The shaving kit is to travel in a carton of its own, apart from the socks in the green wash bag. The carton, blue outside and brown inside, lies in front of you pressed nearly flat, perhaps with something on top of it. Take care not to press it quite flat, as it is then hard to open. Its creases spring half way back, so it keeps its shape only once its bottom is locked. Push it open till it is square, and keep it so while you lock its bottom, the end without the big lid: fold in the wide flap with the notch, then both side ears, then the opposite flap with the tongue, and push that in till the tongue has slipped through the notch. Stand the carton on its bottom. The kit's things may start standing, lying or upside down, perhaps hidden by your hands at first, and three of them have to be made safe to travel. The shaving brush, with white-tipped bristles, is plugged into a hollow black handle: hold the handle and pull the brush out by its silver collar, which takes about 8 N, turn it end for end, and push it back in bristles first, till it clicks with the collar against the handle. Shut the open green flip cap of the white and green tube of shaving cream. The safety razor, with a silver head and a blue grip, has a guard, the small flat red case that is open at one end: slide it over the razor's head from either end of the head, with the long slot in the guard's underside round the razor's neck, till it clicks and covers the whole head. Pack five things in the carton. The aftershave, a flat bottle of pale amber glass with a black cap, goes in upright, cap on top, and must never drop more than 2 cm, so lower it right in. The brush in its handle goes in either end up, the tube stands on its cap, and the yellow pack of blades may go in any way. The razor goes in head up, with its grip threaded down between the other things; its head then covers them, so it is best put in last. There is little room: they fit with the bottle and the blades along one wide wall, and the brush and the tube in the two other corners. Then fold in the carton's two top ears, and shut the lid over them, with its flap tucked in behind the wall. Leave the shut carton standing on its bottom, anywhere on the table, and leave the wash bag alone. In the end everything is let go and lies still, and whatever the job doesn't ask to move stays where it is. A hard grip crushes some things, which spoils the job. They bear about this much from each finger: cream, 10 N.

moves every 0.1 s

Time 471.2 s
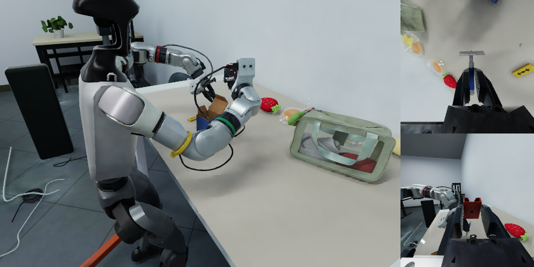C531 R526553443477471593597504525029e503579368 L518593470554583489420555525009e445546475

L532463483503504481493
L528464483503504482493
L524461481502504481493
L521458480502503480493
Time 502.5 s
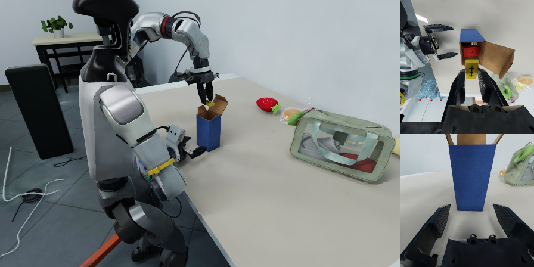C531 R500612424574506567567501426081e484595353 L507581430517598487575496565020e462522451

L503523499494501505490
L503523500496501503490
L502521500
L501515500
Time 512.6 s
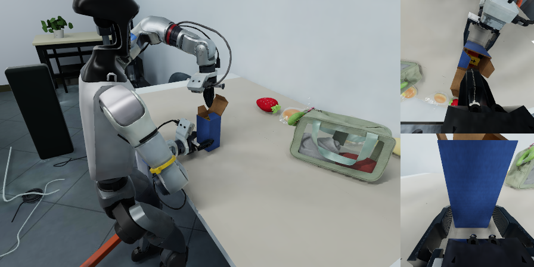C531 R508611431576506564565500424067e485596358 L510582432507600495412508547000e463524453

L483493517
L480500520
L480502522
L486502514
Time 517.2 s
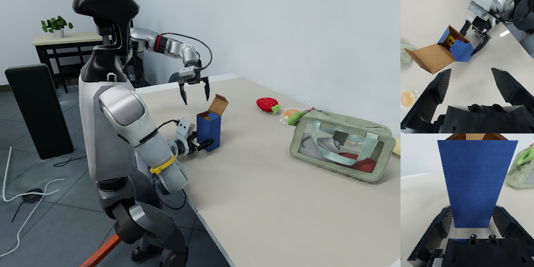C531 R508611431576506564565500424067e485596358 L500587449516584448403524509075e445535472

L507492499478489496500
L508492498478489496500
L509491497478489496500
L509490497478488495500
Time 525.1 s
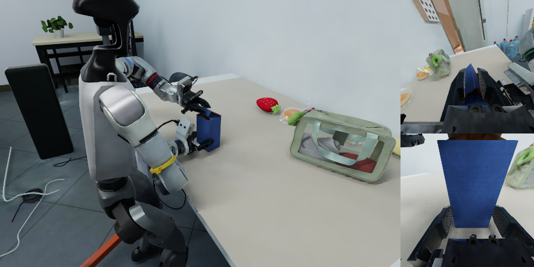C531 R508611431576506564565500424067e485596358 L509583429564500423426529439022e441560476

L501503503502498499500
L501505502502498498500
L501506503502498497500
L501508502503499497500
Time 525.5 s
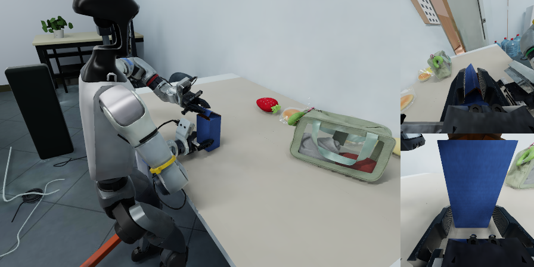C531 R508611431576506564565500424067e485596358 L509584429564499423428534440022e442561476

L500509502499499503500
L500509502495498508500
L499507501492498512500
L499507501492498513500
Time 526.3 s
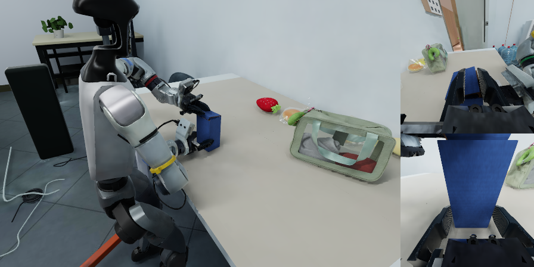C531 R508611431576506564565500424067e485596358 L509586429565500424425512435022e441561476

L495508498490500513500
L495508497490500513500
L497507499493500510500
L498505499497500506500
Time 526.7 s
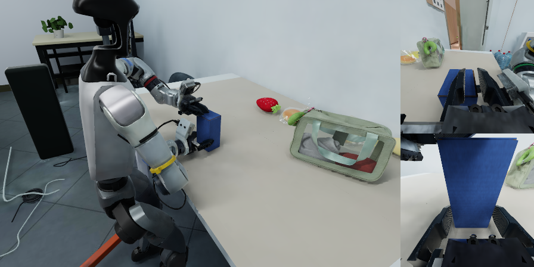C531 R508611431576506564565500424067e485596358 L508587428565499424424498435022e441561476

L498496500500500503500
L498487500502500501500
L492485509501499500529
L488487516500499499529
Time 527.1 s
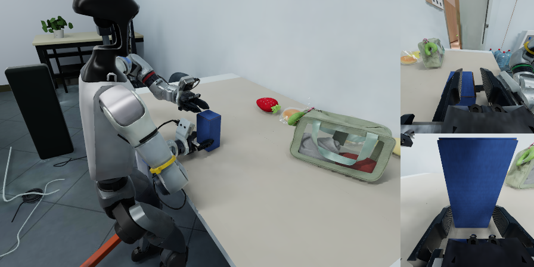C531 R508611431576506564565500424067e485596358 L506584430565502424424499435040e438558477

L488492517499499500517
L489494514
L491496512
L492497512
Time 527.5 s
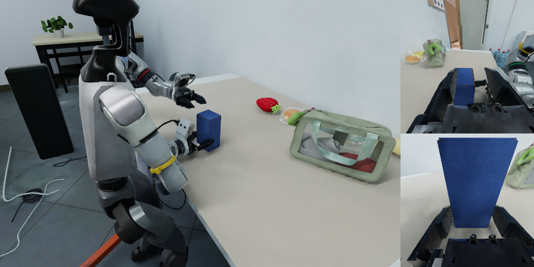C531 R508611431576506564565500424067e485596358 L503582435565502424424499435050e434555477

L493498510
L495499510
L495500509
L495500509
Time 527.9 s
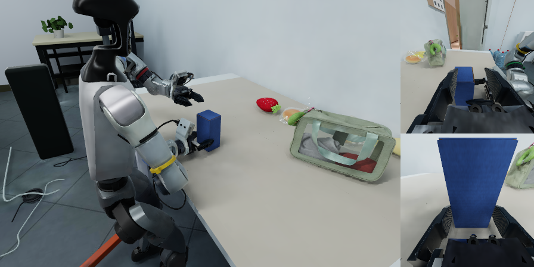C531 R508611431576506564565500424067e485596358 L501581437565501424424499435050e432554477

L495500510
L497500508
L498501506
L499501503
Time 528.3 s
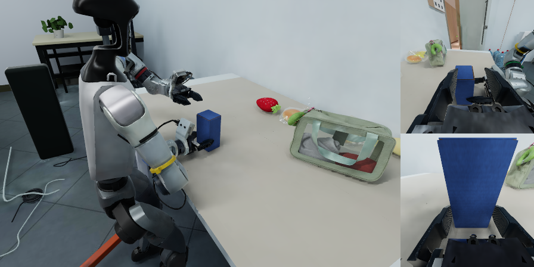C531 R508611431576506564565500424067e485596358 L500581439565501424424499435050e431554477

L499501503
L500501503
L500501503
hold
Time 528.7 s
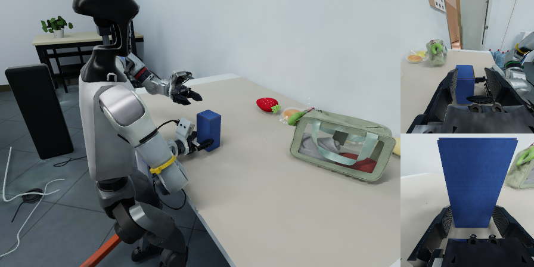C531 R508611431576506564565500424067e485596358 L500581439565501424424499435050e431554477

hold
hold
hold
R500500500500500501516
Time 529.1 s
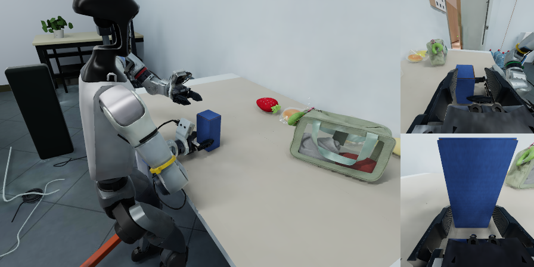C531 R508611431576506564565500424069e485596358 L500581439566501425425498434050e431554477

R500500500500500501516
R500499500500500500511
R500499500
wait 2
R493498494 L495496506
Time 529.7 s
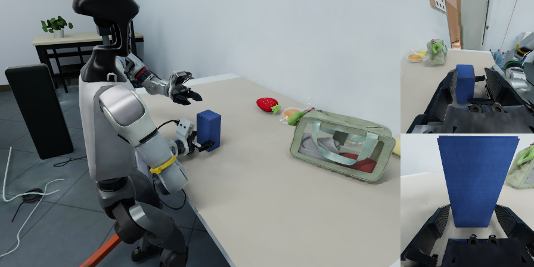C531 R508611431576507564564500424081e485596358 L499581440566501425425498434050e430554477

R487498489 L491492511
R483497487 L489491513
R488497493 L493493505
R490497494 L494494504
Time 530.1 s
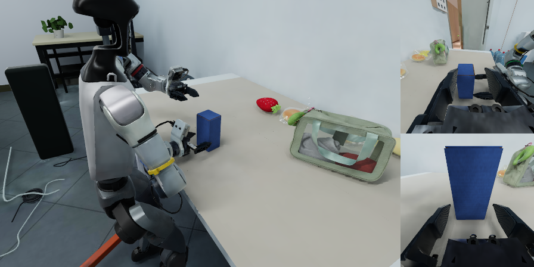C531 R504610428576507564564501423081e484596356 L496579444566501425425498434050e427551477

R490498494 L494495504
R490499493 L494494506
R490499494 L495495504
R491499494 L496495504
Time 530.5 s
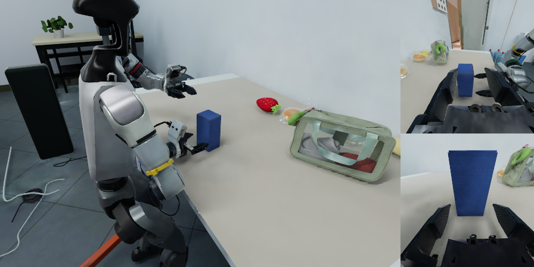C531 R501610426576507564564501423081e483596354 L494578446566501425425498434050e425550477

R491499494 L496495504
R491499494e490503492 L496495505
R493499496e491503493 L498496503
R496498498 L499498501
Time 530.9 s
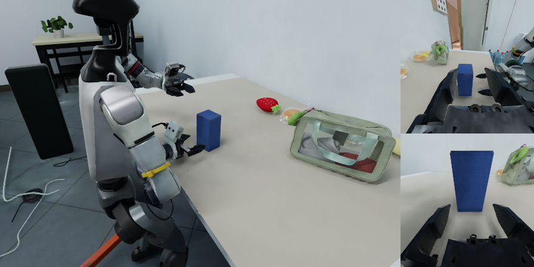C531 R499610424577507564564501423081e481597352 L493577447566501425425498434050e424549477

R499497500
hold
hold
R498500500
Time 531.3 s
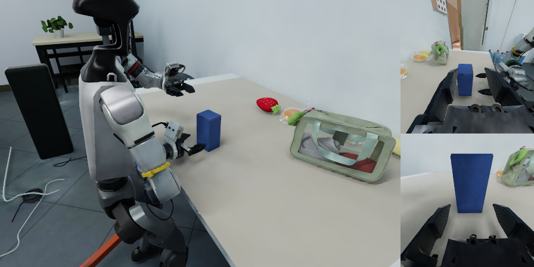C531 R499609424576507564564501423081e481597352 L493576447566501425425498434050e424549477

hold
hold
hold
hold
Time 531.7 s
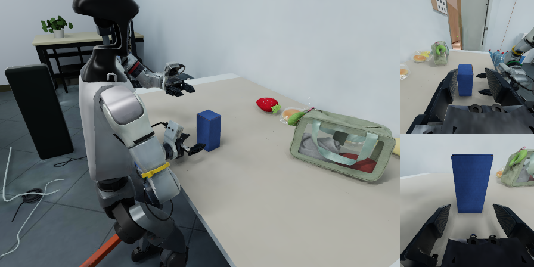C531 R499609424576506564564500423081e481597352 L493576447566501425425498434050e424549477

hold
hold
hold
hold
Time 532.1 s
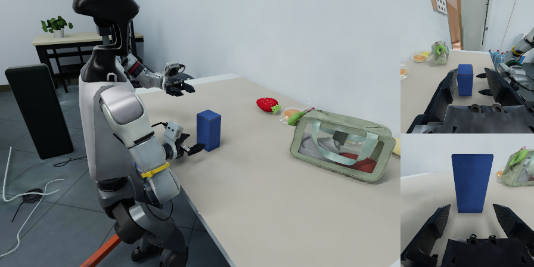C531 R499609424576506564564500424081e481597352 L493576447566501425425498434050e424549477

hold
hold
hold
hold
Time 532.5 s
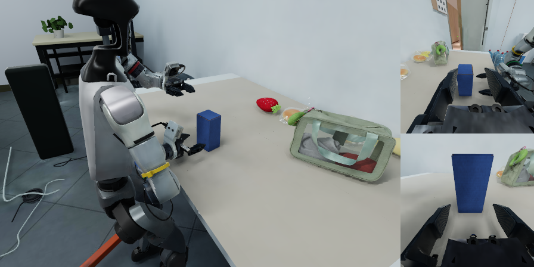C531 R499609424576506564564500424081e481597352 L493576447566501425425498434050e424549477

hold
hold
hold
hold
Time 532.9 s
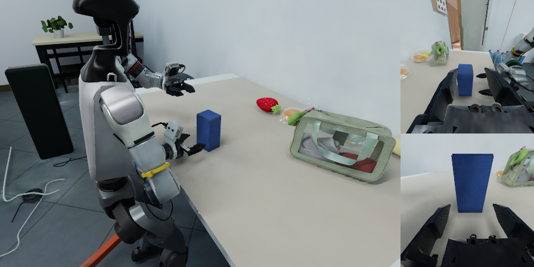C531 R499609424576506564564500424081e481597352 L493576447566501425425498434050e424549477

done
